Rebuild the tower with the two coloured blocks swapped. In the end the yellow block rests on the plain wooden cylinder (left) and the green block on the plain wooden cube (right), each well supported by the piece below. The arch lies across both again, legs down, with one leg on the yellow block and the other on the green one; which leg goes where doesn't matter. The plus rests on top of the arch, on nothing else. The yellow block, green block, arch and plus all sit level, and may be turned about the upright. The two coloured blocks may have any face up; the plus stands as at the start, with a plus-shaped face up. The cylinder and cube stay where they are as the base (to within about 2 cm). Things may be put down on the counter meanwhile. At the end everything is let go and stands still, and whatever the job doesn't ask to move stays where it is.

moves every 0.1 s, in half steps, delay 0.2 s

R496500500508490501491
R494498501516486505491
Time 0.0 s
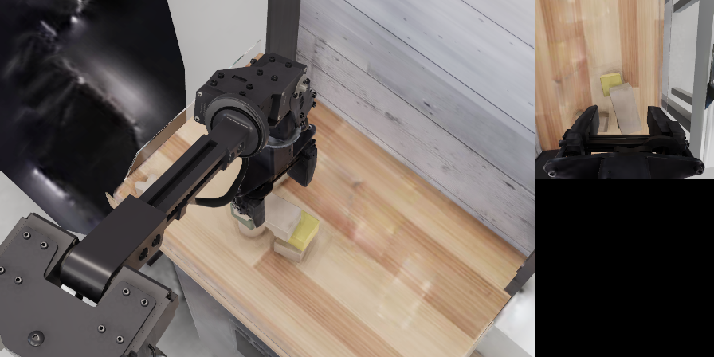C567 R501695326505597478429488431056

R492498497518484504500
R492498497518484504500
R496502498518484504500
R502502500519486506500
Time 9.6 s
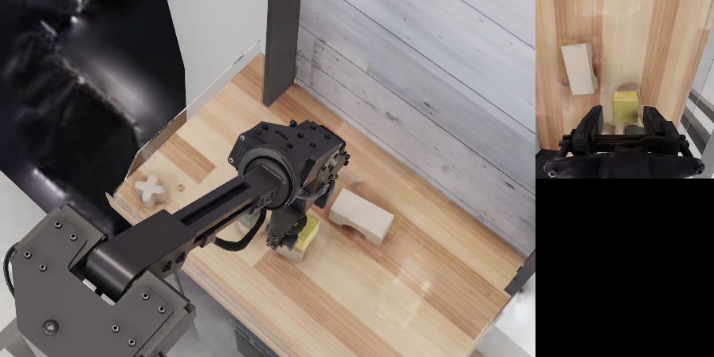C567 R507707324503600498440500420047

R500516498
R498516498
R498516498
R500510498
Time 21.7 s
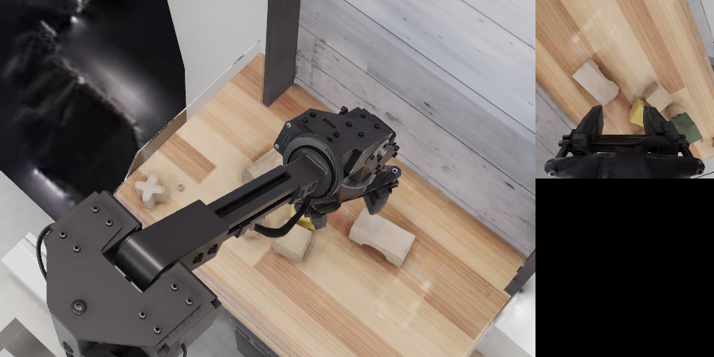C567 R516703327502600496403501477047

R455490508500530502500
R457490510502530502500
R457492510502530502500
R457494510504532502500
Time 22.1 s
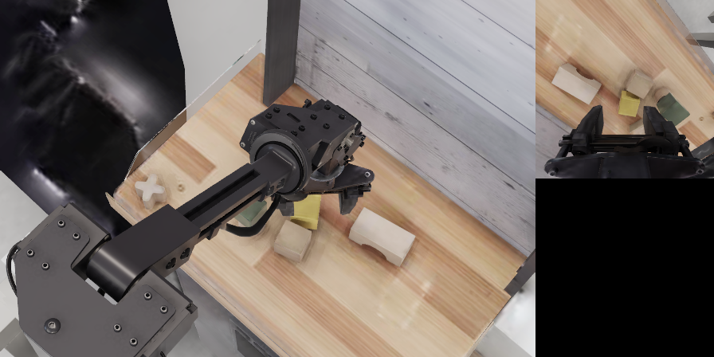C567 R509702329501600496400501501047

R455496510502530502500
R457498510502530502500
R459498510502530500500
R472498507502518500500
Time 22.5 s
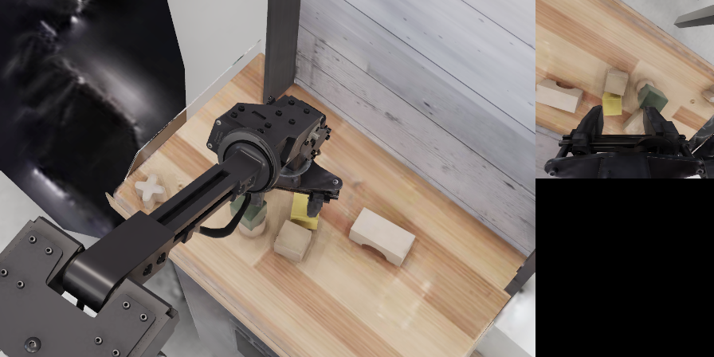C567 R502701330499600496403500525047

R476500506502514500500
R476502506502526502500
R480502504500518502500
R482504502500514502500
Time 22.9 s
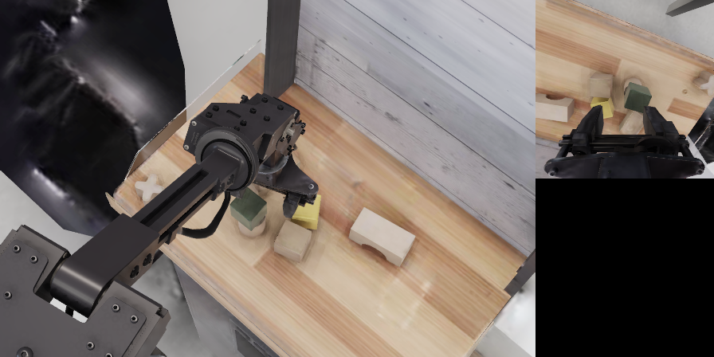C567 R497702332499600497409500542047

R484506503500520502500
R484510501500522502500
R486506503500512502500
R488508501500516502500
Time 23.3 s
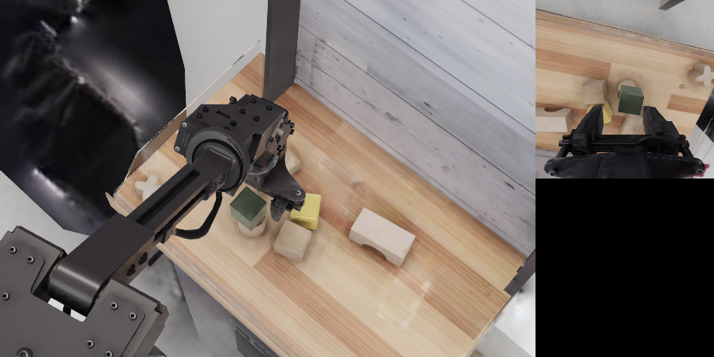C567 R496703332499600498416500554047

R490512501500530502500
R490510501498520502500
R492504501
R492502501
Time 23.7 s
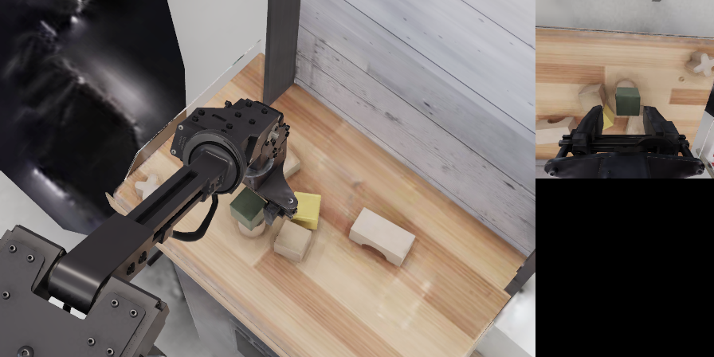C567 R495704333498600499424500565047

R494502501
R492502501
R492500503
R496500500
hold
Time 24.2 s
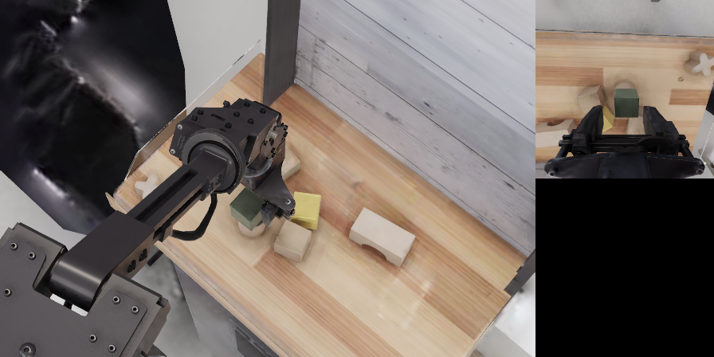C567 R495705333498600498425500566047

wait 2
R498512500
R498520500
R498520498
R498514500
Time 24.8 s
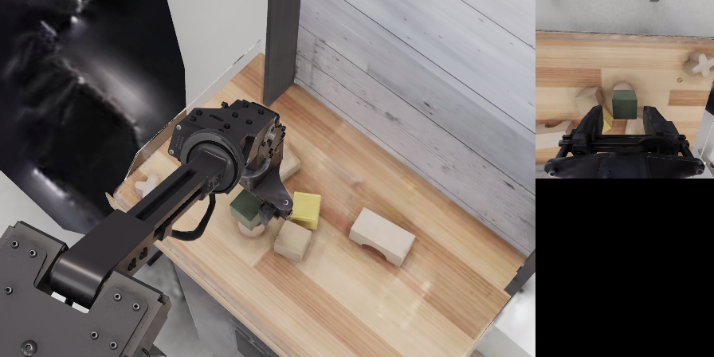C567 R494706333498600498425499566047

R500514500
R500514500
R500514500
R500516500
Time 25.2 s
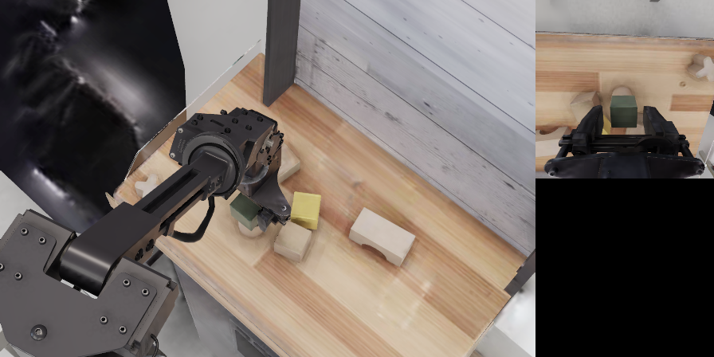C567 R494709333498600498425499566047

R500510500
R500504500
hold
hold
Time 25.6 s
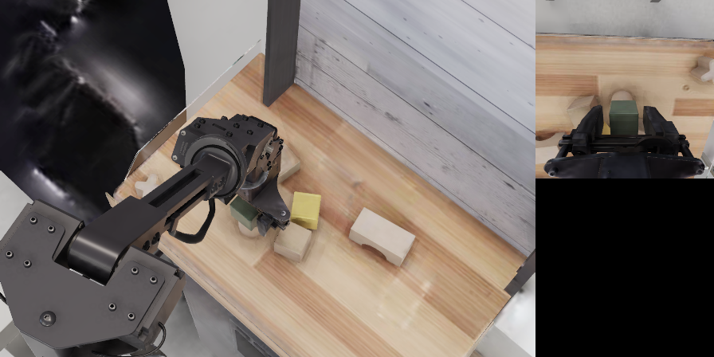C567 R494711333497600498425499567047

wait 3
R500500500500500500460
R502500500500500500460
R502498502500500500468
R500500500500500500473
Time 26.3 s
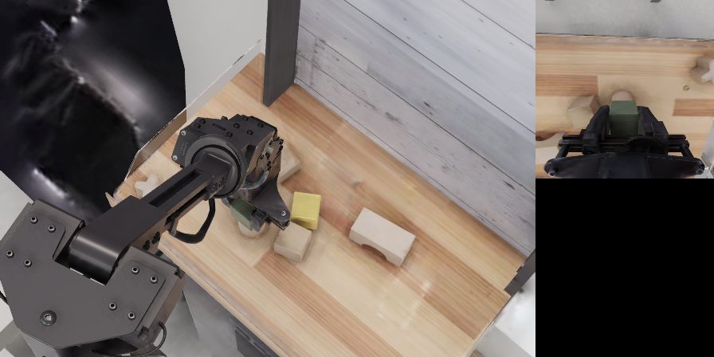C567 R494711333497600498425499567030

R500500500500500500473
R502500500500500500473
R502482504
R501466506502500500490
R516468495502486500490
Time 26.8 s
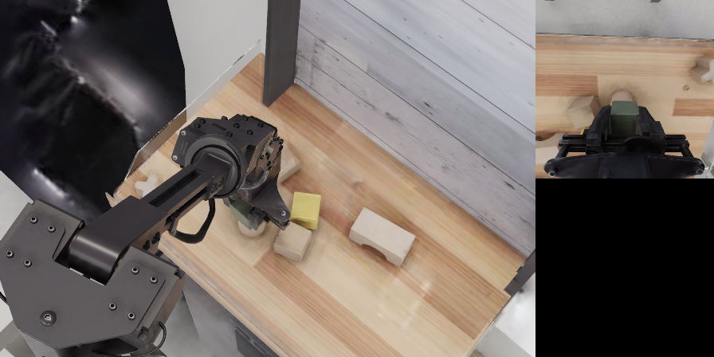C567 R494711333497600498425500567028

R533470487504474498490
R542482478502476498490
R544488476502480498490
R534492481502488500490
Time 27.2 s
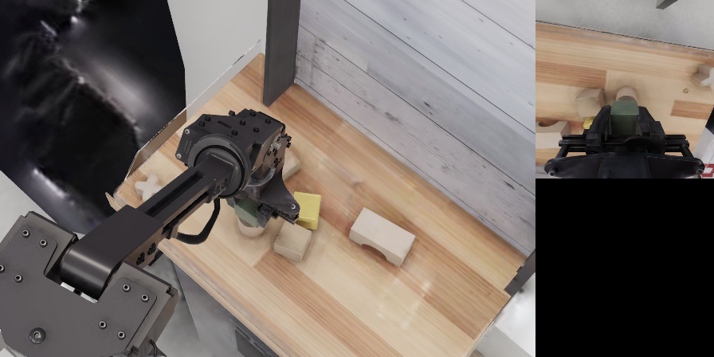C567 R496708331497600497417499555028

R529496485502488498490
R525500488500486498490
R523500490500488498490
R521500490502490498490
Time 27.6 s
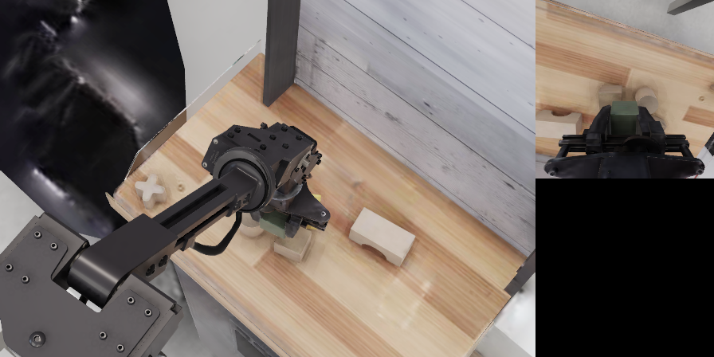C567 R501707328498600497410499544028

R513506489500488500490
R509512491498486500490
R505514489498486500490
R505510489498488500490
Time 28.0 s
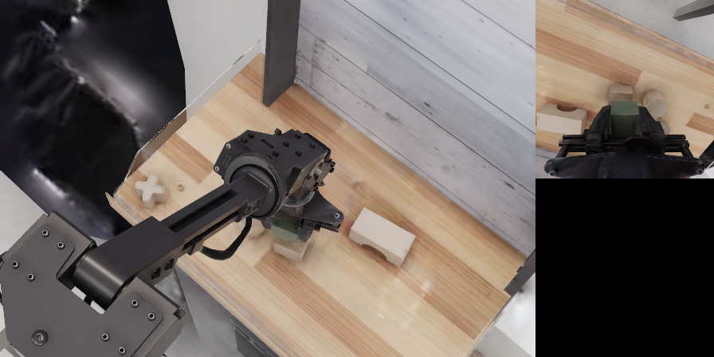C567 R503708326499600497406499534028

R505506493
R503504494
R503502494
R501502494
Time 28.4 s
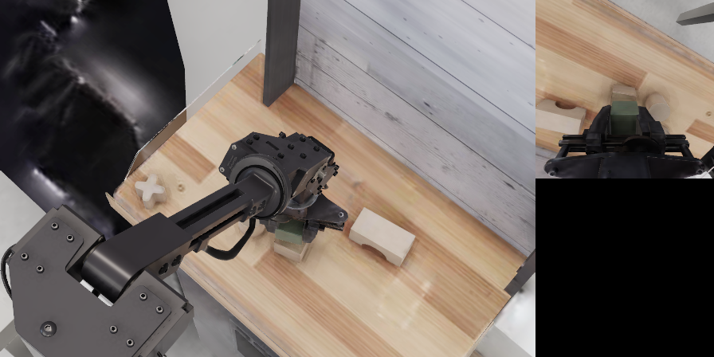C567 R504709326499600497404500528028

R503502494
R503500494
R502500496
hold
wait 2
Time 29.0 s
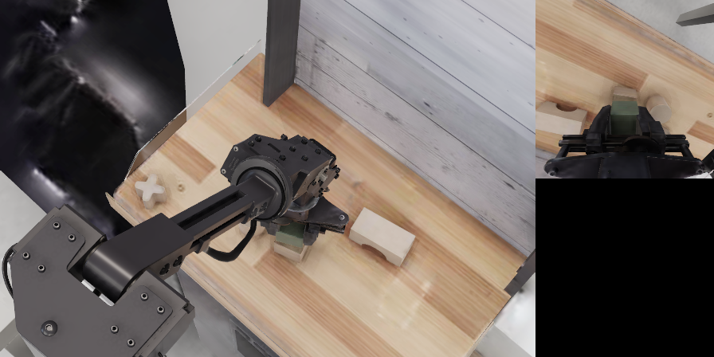C567 R504709325499600497404499529028

hold
R502506500
R502512500502498498490
R502516498
R502512498
R500506498
hold
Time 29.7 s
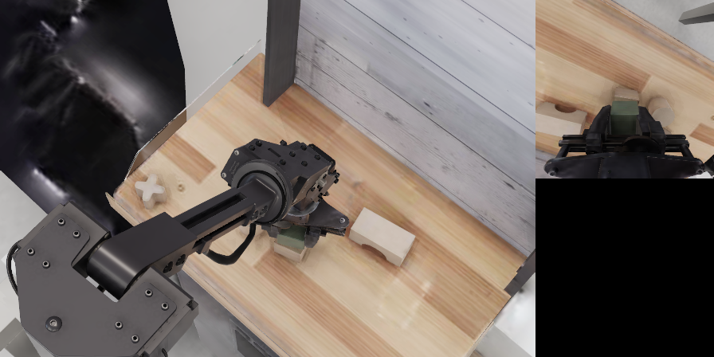C567 R505711325500600498404500528028

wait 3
R500500500500500500516
R500500500500500500516
R500500500500500500513
hold
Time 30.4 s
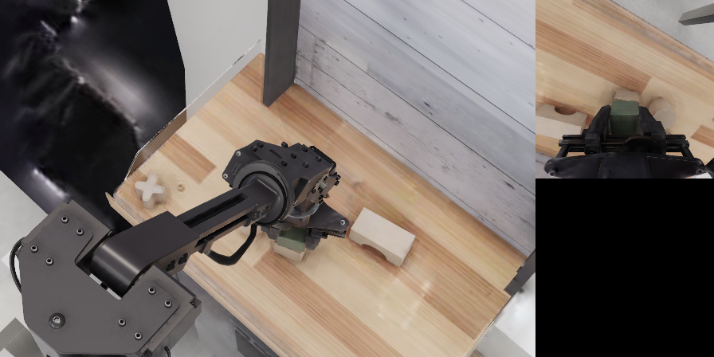C567 R505711325499600498404500528035

hold
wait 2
R504496520500496500500
R507496533500492500500
R505494538500492500500
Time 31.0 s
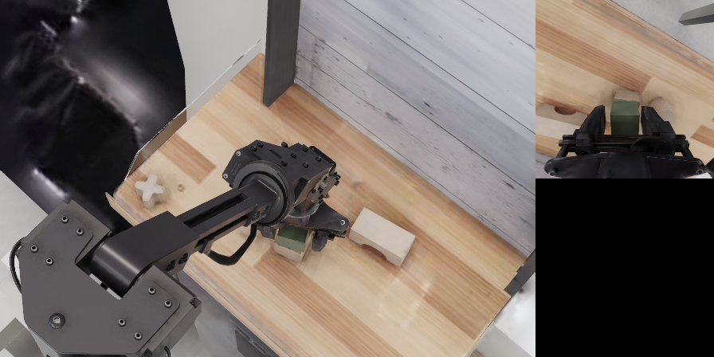C567 R505712325499600498404500528042

R501494532498492502500
R498496524500492502500
R500498520500492500500
R504500518498492500500
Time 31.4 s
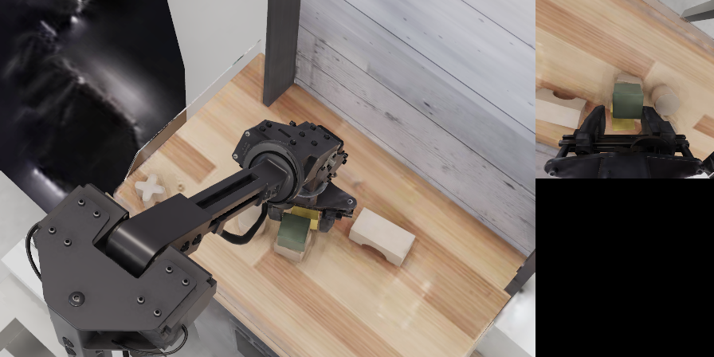C567 R507711330499600498403500525042

R504500520498490500500
R504500518498490500500
R504500518498492500500
R501500516498494500500
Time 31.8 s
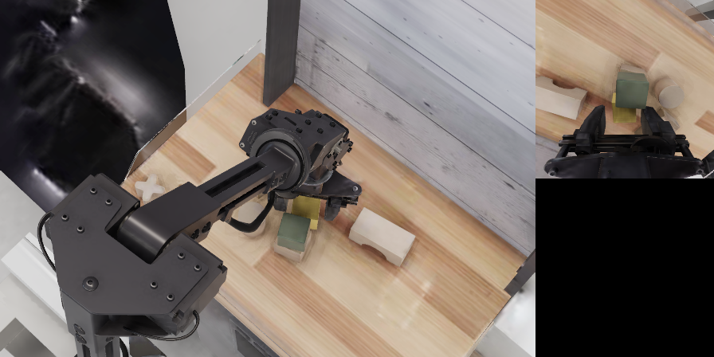C567 R508712333499600498402500521042

R499500510
R499498506
R496498504
R496498504
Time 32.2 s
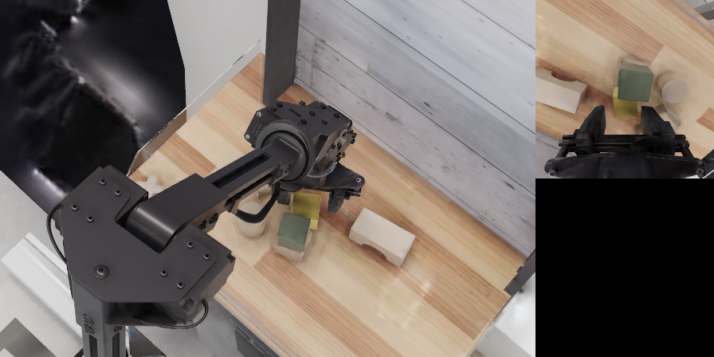C567 R509712335499600497402500519042

R496496504
R498496504
R498496504
hold
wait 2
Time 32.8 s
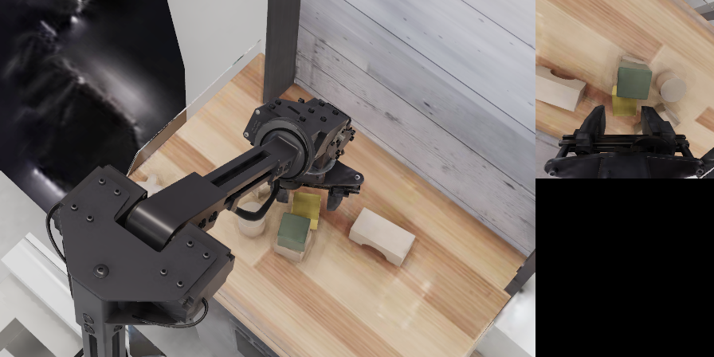C567 R508712335499600497402500518042

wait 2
R500512500
R498522498500498498500
R498526496
R498522498
R498520496
R498520496
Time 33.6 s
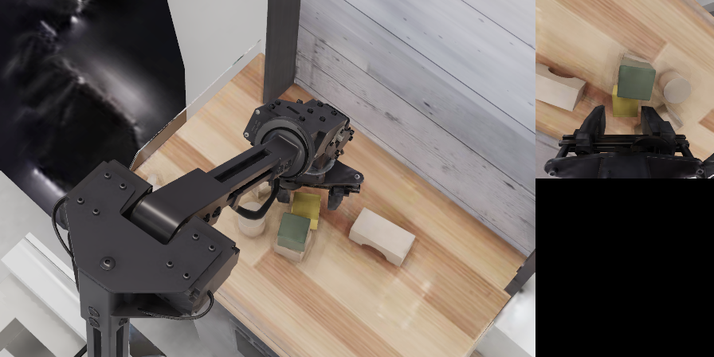C567 R509714336500600497401501517042

R496520498
R498520498
R498516496
R498510496
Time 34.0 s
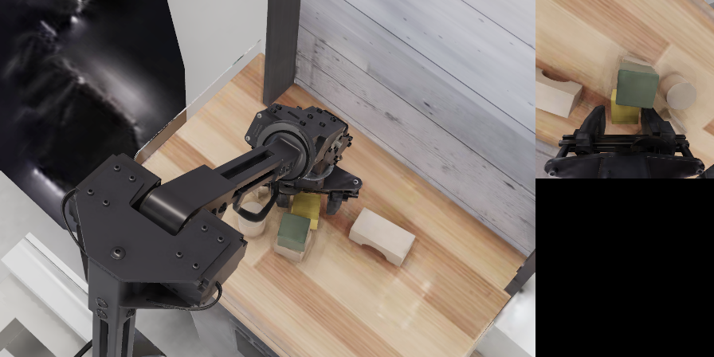C567 R509717336500600497401501517042

R498506496
R498506498
R498504498
R500504496
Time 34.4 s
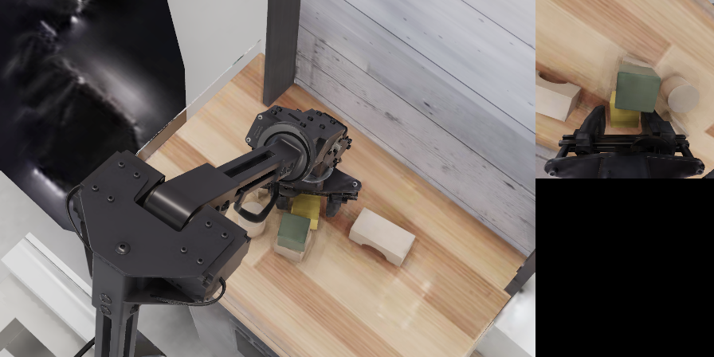C567 R508718336500600497401501517042

R500502498
hold
hold
hold
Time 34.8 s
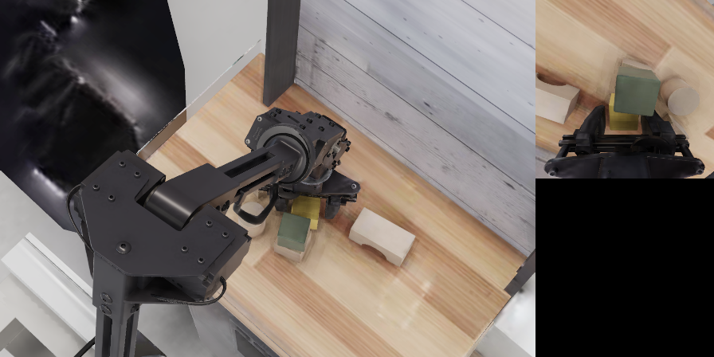C567 R508718335500600497401501517042

R500500500500500500460
R500500500500500500460
R500500500498500500473
R500500500500500500473
R500500500500500500473
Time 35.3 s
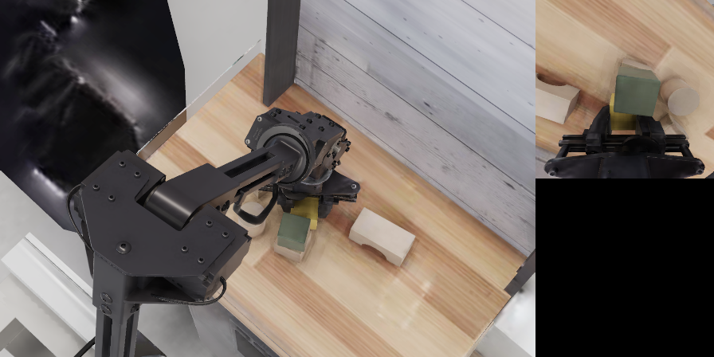C567 R508718335500600497401500517028

R503474508
R505448516502496498490
R496440522504484498490
R487436529506472497490
R466454519502466500490
R455470512502464500490
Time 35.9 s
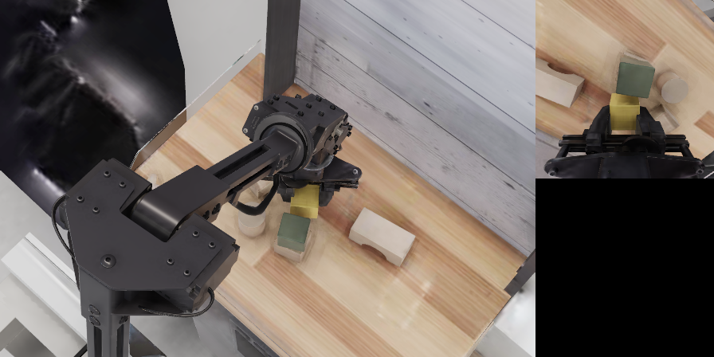C567 R507712337499600496400500510028

R450482503502464500490
R451490494502470500490
R463492493502478500490
R477494490502480498490
